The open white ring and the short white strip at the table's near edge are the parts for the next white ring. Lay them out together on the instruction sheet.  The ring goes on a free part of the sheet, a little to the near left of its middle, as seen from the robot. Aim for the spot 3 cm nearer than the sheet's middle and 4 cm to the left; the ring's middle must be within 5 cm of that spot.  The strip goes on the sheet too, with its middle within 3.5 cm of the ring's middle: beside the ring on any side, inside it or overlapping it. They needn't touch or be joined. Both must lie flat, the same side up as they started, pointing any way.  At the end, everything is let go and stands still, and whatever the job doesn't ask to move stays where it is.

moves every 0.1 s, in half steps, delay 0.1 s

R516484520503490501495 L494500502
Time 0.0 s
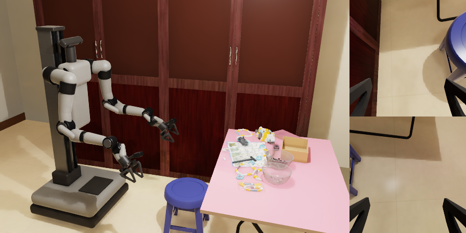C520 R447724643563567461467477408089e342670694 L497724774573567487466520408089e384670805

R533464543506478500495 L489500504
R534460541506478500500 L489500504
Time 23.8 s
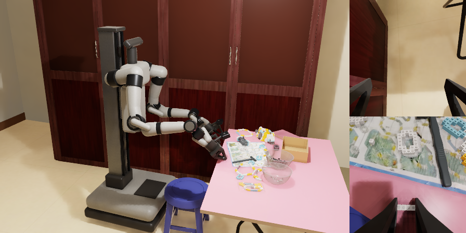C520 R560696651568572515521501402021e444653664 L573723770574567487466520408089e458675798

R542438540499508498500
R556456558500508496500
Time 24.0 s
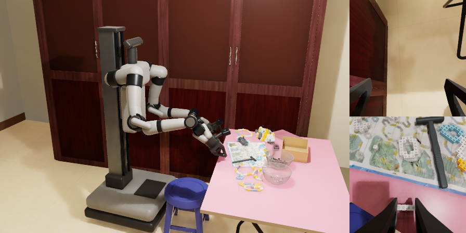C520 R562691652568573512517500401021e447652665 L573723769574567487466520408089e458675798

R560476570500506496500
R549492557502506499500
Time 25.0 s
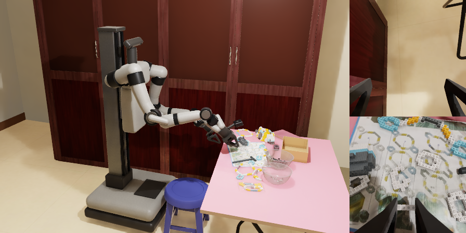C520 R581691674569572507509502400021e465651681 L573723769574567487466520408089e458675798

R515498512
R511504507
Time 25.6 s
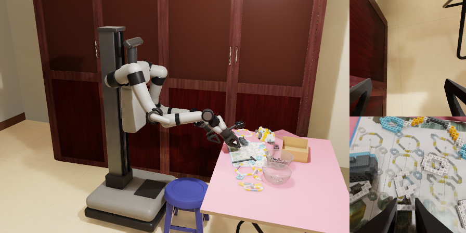C520 R583693676569572507509501400021e467650683 L573723769574567487466520408089e458675798

R503502503
R503498501
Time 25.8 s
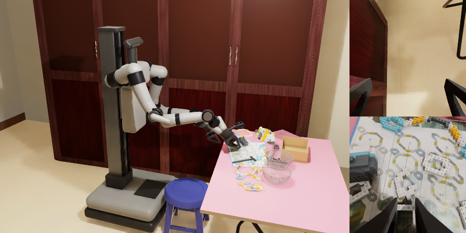C520 R583694676569572507509501400021e467650683 L573723769574567487466520408089e458675798

R504496500
R504496500
R504496500
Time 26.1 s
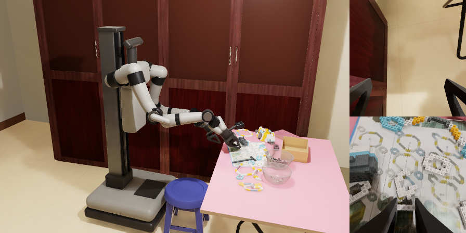C520 R583694676569572507509501400021e467650684 L573723769574567487466520408089e458675798

R503496501
hold
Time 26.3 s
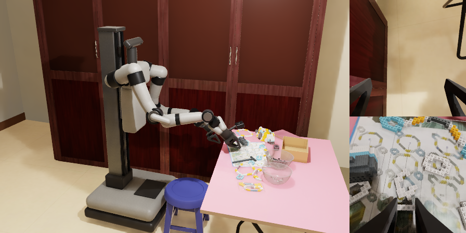C520 R584694676570572507509501400021e467650684 L573723769574567487466520408089e458675798

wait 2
R500504500
R500512500
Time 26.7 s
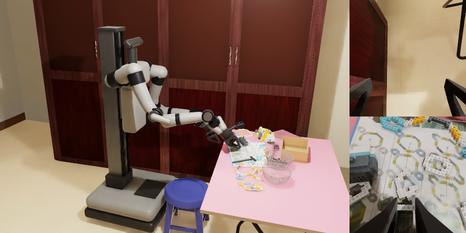C520 R584694676570571507509501400021e467650684 L573723769574567487466520408089e458675798

R498514501
R498518501
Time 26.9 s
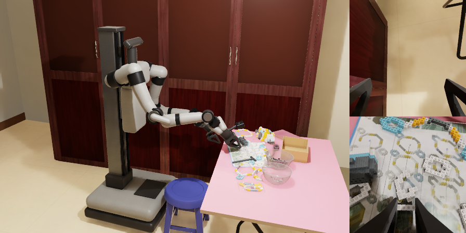C520 R584694676570571507509501400021e467650684 L573723769574567487466520408089e458675798

R498518501
R498514501
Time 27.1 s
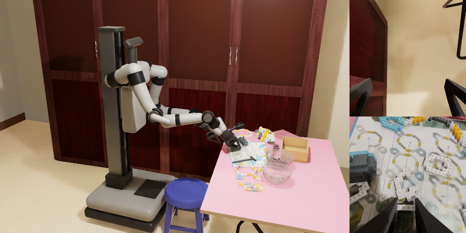C520 R584696677570571507509500400021e467650684 L573723769574567487466520408089e458675798

R498506501
hold
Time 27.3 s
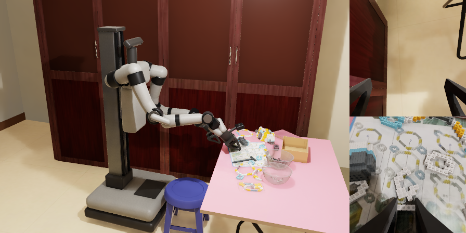C520 R584696677570571507509500400021e467650684 L573723769574567487466520408089e458675798

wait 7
R499502498
R499506498
R500504500500500500514
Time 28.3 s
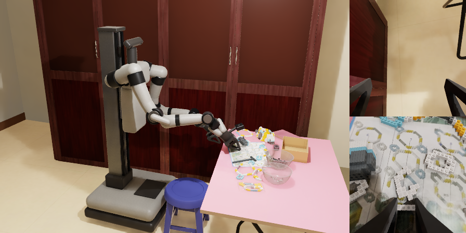C520 R584697677570571507509501400021e467650684 L573723769574567487466520408089e458675798

R500504500500500500514
R499502498500500500511
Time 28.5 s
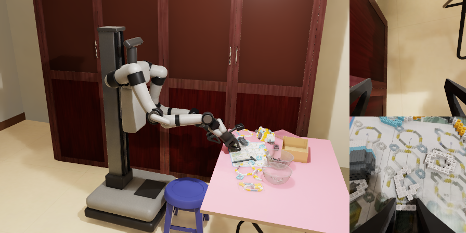C520 R584697677570571506509500400032e467650684 L573723769574567487466520408089e458675798

hold
hold
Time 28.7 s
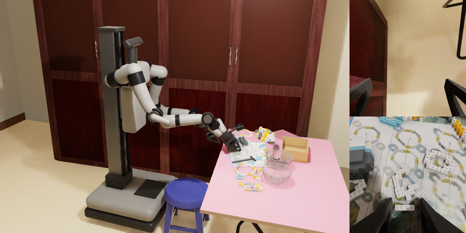C520 R584697677570571506509500400034e467650684 L573723769574567487466520408089e458675798

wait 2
R498490501
R497480499
R492462501
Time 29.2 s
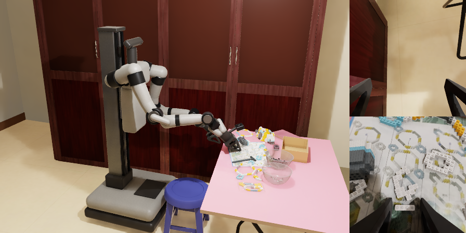C520 R584696677570571507509501400034e467651684 L573723769574567487466520408089e458675798

R485452499
R467448497
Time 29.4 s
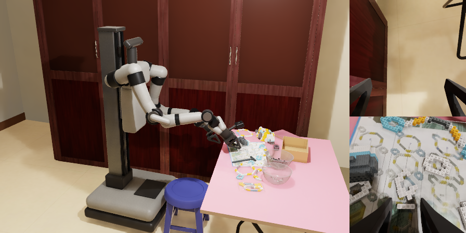C520 R583692677570571507509500400034e466651684 L573723769574567487466520408089e458675798

R449454495
R446468492
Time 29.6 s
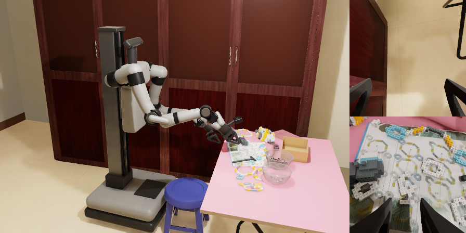C520 R580685677571570507509500400034e464652682 L573723769574567487466520408089e458675798

R450474493
R471488496
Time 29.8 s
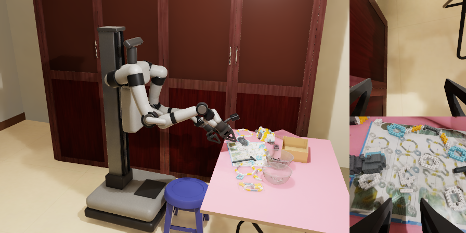C520 R574681676570571507509500400034e460654680 L573723769574567487466520408089e458675798

R489498498
R496504500
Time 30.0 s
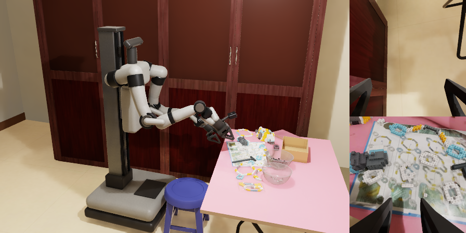C520 R573680676571570507509500400034e459655679 L573723769574567487466520408089e458675798

R497504499
R497502499
R497502499
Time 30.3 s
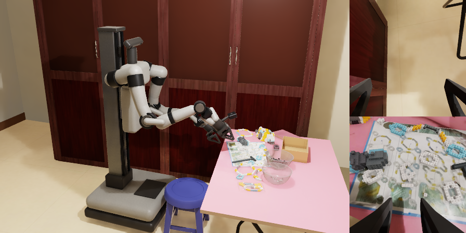C520 R573680676571570507509500400034e459655679 L573723769574567487466520408089e458675798

hold
hold
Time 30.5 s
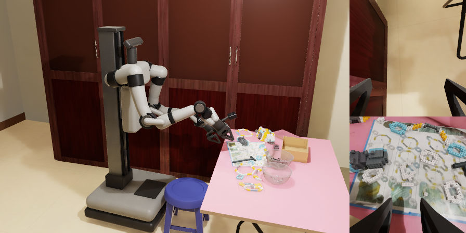C520 R573681676570571507509500400034e459655679 L573723769574567487466520408089e458675798

hold
hold
